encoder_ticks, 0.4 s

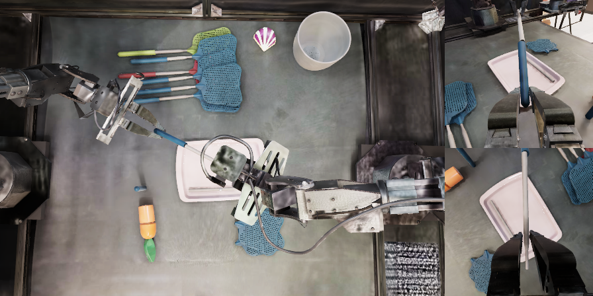R joints 5 -4 23 -17 50 42, 16 -67 164, 20 37 -91, 89 -46 0, 7. L joints 48 13 48 -93 69 149, 105 100 109, -47 -84 -27, -87 49 1, 11. Camera 0 -9 854, 10 -4 -99, 1 -100 4
2109,2004,2310,1851,2620,2527,7,2600,2196,2589,990,2832,3740,11

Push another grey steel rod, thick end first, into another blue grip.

2109,2004,2310,1851,2620,2527,0,2594,2180,2587,989,2828,3724,0
